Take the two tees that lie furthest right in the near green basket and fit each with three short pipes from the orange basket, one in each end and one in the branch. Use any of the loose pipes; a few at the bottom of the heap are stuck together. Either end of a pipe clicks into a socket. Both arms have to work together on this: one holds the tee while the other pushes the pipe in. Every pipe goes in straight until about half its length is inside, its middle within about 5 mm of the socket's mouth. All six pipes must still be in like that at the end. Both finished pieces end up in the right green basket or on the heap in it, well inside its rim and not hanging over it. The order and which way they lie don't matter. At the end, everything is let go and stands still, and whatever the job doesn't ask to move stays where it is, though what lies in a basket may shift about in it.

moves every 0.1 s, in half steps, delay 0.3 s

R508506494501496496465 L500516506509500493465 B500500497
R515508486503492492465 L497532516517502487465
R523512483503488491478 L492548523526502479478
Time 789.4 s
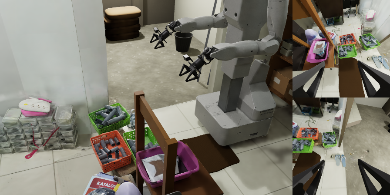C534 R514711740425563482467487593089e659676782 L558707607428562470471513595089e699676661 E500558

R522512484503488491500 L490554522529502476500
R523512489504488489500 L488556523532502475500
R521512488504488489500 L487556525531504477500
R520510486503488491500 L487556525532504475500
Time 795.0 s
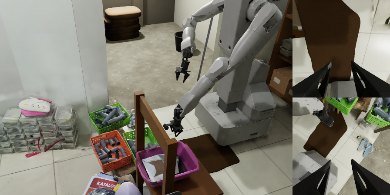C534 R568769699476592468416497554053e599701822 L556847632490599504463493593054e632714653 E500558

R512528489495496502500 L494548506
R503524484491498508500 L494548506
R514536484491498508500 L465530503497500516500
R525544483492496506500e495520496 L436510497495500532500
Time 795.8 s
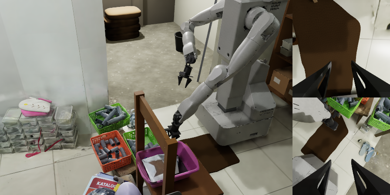C534 R575780696472588461415496552053e596710823 L548858633478598502464490593054e633727651 E500558

R519526483492496504500 L522434497498500506500e614534397
R524528487495496502500 L530436506500502506500e608528408
R525526489 L526426515501502511500e605522418
R520522486493498502500 L523420519499500515500e596516429
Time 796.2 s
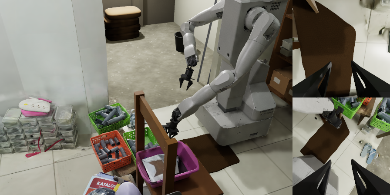C534 R575783694469585457415495552053e596711823 L545851633475597501464490593054e643729638 E500558

R519522483493496502500 L525422519499500515500e588512441
R517518489 L522454516501500509500
R517518489496498501500 L522462516499500508500
R515518486493498502500 L520452515499498510500
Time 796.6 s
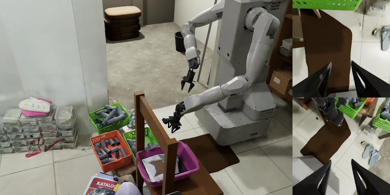C534 R579788693469584455414495551053e597713822 L548837636469595500466489593054e659732625 E500558

R521526488495496502500 L516434533502500513500
R520520492 L515458518501500509500
R519518488496498501500 L515460512499500508500
R516516484493498502500 L517454512499498508500
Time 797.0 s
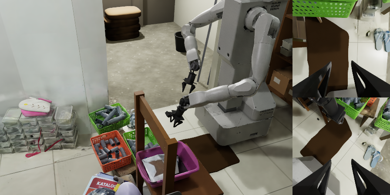C534 R581792692468582453413495550053e599714821 L551825640462593500467487594054e669733618 E500558

R515518486493498502500 L518448517501500509500
R518518489 L512458519501500509500
R513512492 L509478510e523510501
R512510489497498501500 L508484507501498504500e520512505
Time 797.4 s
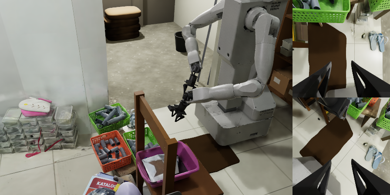C534 R583796691467581451413495549053e600716820 L554815642457590499468486594054e676732614 E500558

R510510489495496502500 L509486510
R512512489 L511490512
R511512491 L506488513501500503500
R510508491e513518498 L506490506
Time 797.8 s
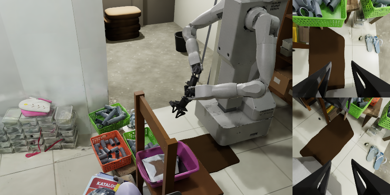C534 R585798691467580450413495549053e601717820 L554808643453588498468484593054e680732613 E500558

R508506488495498502500e513518498 L508492503499500504500
R516510491 L506492502
R511508491 L505492504
R508504490 L503496503
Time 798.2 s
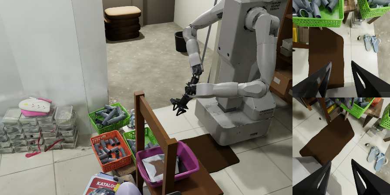C534 R586800690467580449412495548053e602718820 L556805646452588499469484594054e682732613 E500558

R505500491
R504500493 L502506501e508510507
R504498493 L502506501e508510507
R504500493 L502508505
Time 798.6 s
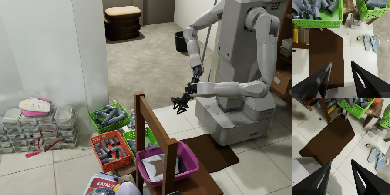C534 R587801690467579449412495548053e603719819 L556802646451587498469484594054e683732612 E500558

R504500493 L502508505
R504500495 L501506503
R503502497
R501504498 L499504502
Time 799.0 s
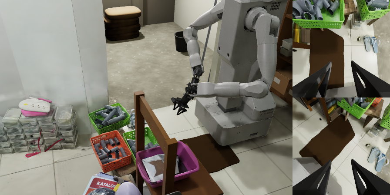C534 R587801690467579448412495548053e603719819 L556803645451587498468484594054e684732612 E500558

R501504498 L499504502
hold
hold
R500504500
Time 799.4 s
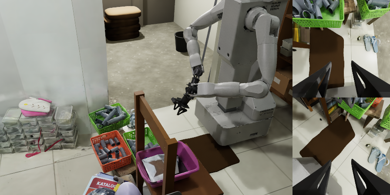C534 R587801689467579448412495548053e603719819 L557803645451587498468484594054e684732612 E500558

hold
R500504500 L500504500
R500504500 L500504500
R500504500 L500504500 B505501500
R500504500 L500504500 B510502500
R500504500 L500504500 B515503500
R498504499 B518504500
R498504499 B520505500
R498504499 B520505500
B520505500
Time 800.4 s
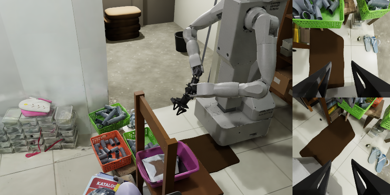C534 R586801689467579448412495548053e602720818 L555803645451587498468484594054e682732612 E500558

B520505500
L500504500 B520505500
L500504500 B520506500
L500504500 B520506500
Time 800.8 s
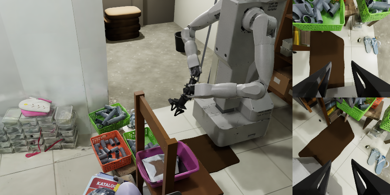C534 R582801686467579448412495548053e597720816 L551803642451587498468484594054e678732609 E500558

L500504500 B520506500
L500504500 B520505500
L500504500 B520505500
L500504500 B520505500
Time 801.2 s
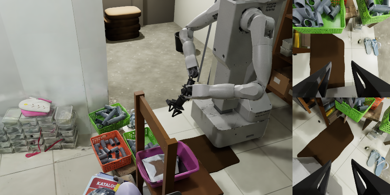C534 R578801683467579448412495548053e593720813 L546803640451587498468484594054e674732607 E500558

L500504500 B520505500
L500504500 B520505500
L500504500 B520505500
L500504500 B520505500
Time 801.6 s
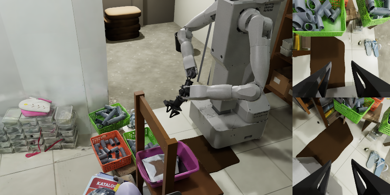C534 R573801681467579448412495548053e589720811 L542803637451587498468484594054e669732604 E500558

L500504500 B520506500
L500506500 B520506500
L501504498 B520506500
L500504500 B520505500
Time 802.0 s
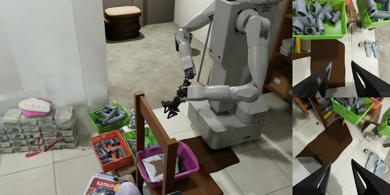C534 R569801678467579448412495548053e584720808 L538803635451587498468484594054e665732602 E500558

L500506500 B520505500
L500506500 B520505500
L500506500 B520505500
L500504500 B520505500
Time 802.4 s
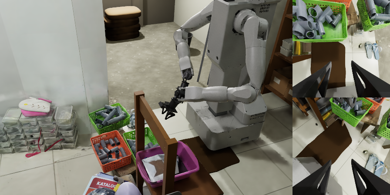C534 R564801676467579448412495548053e580720806 L533803632451587498468484594054e660732599 E500558

L500504500 B520505500
L500504500 B520505500
L500504500 B520505500
L500504500 B520506500
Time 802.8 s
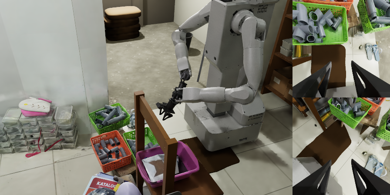C534 R560801673467579448412495548053e576720803 L529803629451587498468484594054e656732596 E500558

L500504500 B520506500
L500504500 B520506500
L500504500 B520505500
L500506500 B520505500
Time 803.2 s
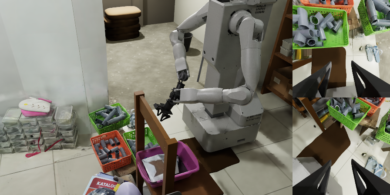C534 R556801671467579448412495548053e571720801 L525803627451587498468484594054e652732594 E500558

L500506500 B520505500
L500504500 B519505500
B520505500
L500504500 B520505500
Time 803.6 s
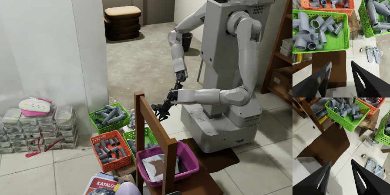C534 R551801668467579448412495548053e567720798 L520803624451587498468484594054e647732591 E500558

L500504500 B520505500
L500504500 B520505500
L500504500 B520506500
L500504500 B520506500
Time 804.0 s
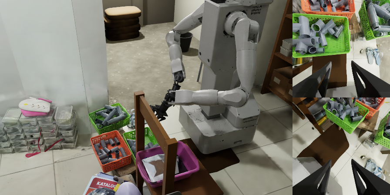C534 R547801666467579448412495548053e562720795 L516803622451587498468484594054e643732589 E500558

L500504500 B520506500
L500504500 B520505500
L500504500 B520505500
L500506500 B520505500
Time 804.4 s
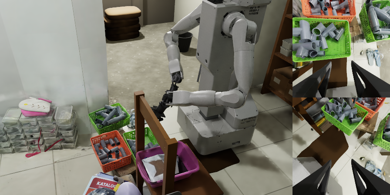C534 R543801663467579448412495548053e558720793 L511803619451587498468484594054e639732586 E500558

L500504500 B520505500
L500504500 B520505500
L500504500 B520505500
L500506500 B520505500
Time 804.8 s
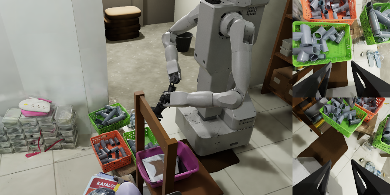C534 R538801660467579448412495548053e554720790 L507803617451587498468484594054e634732584 E500558

L500504500 B520506500
L500504500 B520506500
L500504500 B520506500
L500504500 B520505500
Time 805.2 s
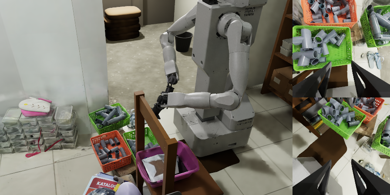C534 R534801658467579448412495548053e549720788 L503803614451587498468484594054e630732581 E500558

L500504500 B520505500
R499504502 L500504500 B520505500
L502506501 B520505500
L500504500 B520505500
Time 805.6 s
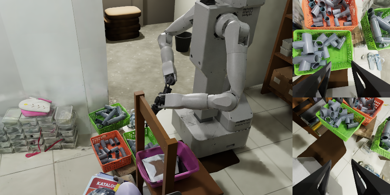C534 R529801655467579448412495548053e545720785 L498803611451587498468484594054e626732578 E500558

R500504500 L500504500 B520505500
R500504500 L500504500 B519505500
R499504502 L500504500 B519505500
R499504502 L500504500 B519506500
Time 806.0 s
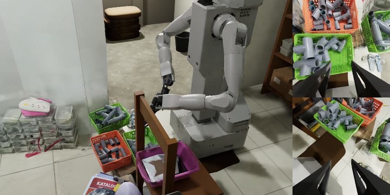C534 R525801653467579448412495548053e541720783 L494803609451587498468484594054e621732576 E500558

R500504500 L500504500 B520506500
R500504500 L500506500 B520506500
R500506500 L500504500 B520505500
R500506500 L500504500 B520505500
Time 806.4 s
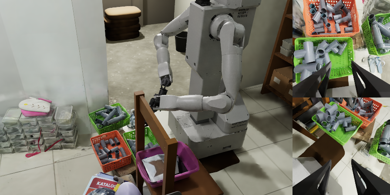C534 R521801650467579448412495548053e536720780 L490803607451587498468484594054e617732573 E500558

R500504500 L500504500 B520505500
L500504500 B520505500
R500504500 L500504500 B520505500
R500504500 L500504500 B520505500
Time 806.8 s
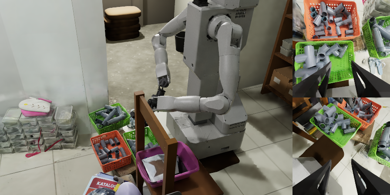C534 R517801648467579448412495548053e532720777 L485803604451587498468484594054e613732571 E500558

R500504500 L500506500 B520505500
R500504500 L500504500 B520505500
R500504500 L500504500 B520506500
R500504500 L500504500 B520506500
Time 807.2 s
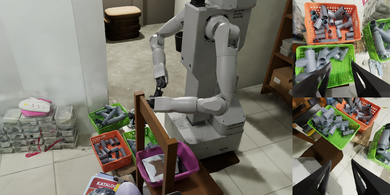C534 R512801645467579448412495548053e528720775 L481803601451587498468484594054e608732568 E500558

R500506500 L500504500 B520506500
R500504500 L500504500 B520505500
R500504500 L500504500 B520505500
R500504500 L500504500 B520505500
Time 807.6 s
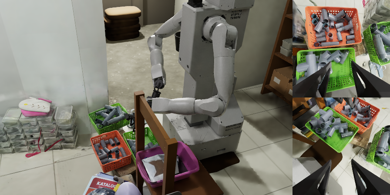C534 R508801643467579448412495548053e523720772 L477803599451587498468484594054e604732566 E500558

R500504500 L500504500 B520505500
R500504500 L500504500 B520505500
R500506500 L500506500 B520505500
R500504500 L500506500 B520505500
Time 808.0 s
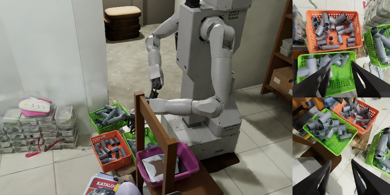C534 R503801640467579448412495548053e519720770 L472803596451587498468484594054e599732563 E500558

R500504500 B520506500
R500504500 B520506500
R500504500 B520506500
R500504500 B520505500
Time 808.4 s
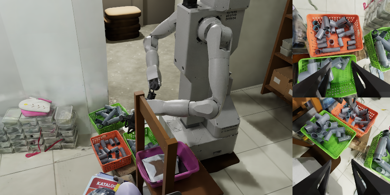C534 R499801637467579448412495548053e515720767 L468803594451587498468484594054e595732561 E500558

R500504500 B520505500
R500504500 B520505500
R500506500 B520505500
R500504500 B520505500
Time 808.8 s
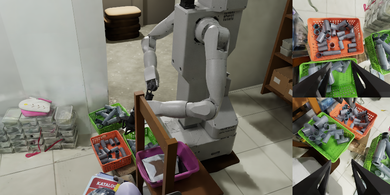C534 R495801635467579448412495548053e510720765 L464803591451587498468484594054e591732558 E500558

R500504500 B520505500
R500504500 B520505500
R500504500 B520505500
R500504500 B520506500
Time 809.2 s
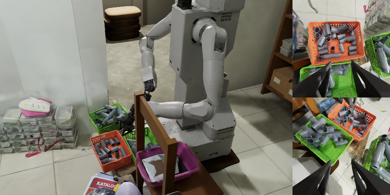C534 R490801632467579448412495548053e506720762 L459803589451587498468484594054e586732556 E500558

R500504500 B520506500
R500504500 B520506500
R500504500 B520505500
R500504500 B520505500
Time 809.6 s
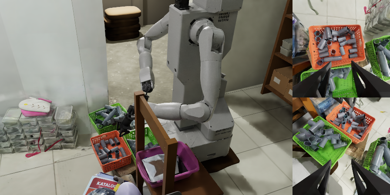C534 R486801630467579448412495548053e501720760 L455803586451587498469484594054e582732553 E500558

R500504500 B515504500
R500506500 B510503500
R500506500 B505502500
R500504500
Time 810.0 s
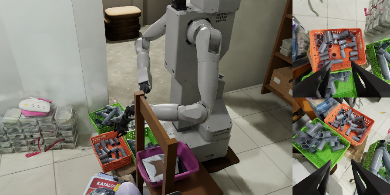C534 R482801627467579448412495548053e497720757 L450803583451587498469484594054e578732551 E500558

hold
R500504500
R500504500 L503518497499496497490
R500504500 L506532494496494492490
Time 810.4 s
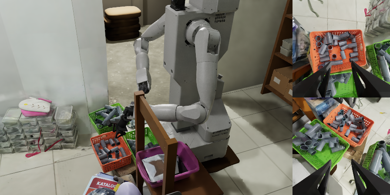C534 R480801626467579448412495548053e496720756 L449803583451587498469484594054e576732550 E500558

R500504500 L509548492492492487494
R500504500 L510556491491490484500
R500504500 L508560494493490485500
R500504500 L503552499496492488500e484524541
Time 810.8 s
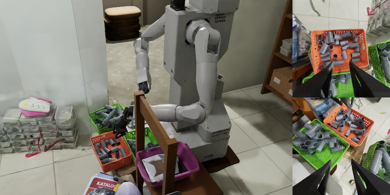C534 R480801626467579448412495548053e496720756 L450806581453588495466488593043e575733551 E500558

R500506500 L501544498497494490500e489522538
R500506500 L500528500498496495500
R500504500 L506528502
L506530500498498495500
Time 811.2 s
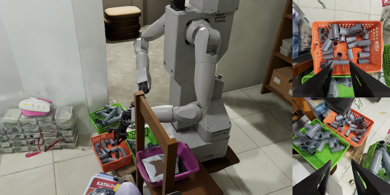C534 R480801626467579448412495548053e496720756 L451816579462592487459496591043e572736557 E500558

R500504500 L506530496498496495500
R500504500 L502522501
R500504500 L501518503499500497500
R500504500 L498518499e499512516
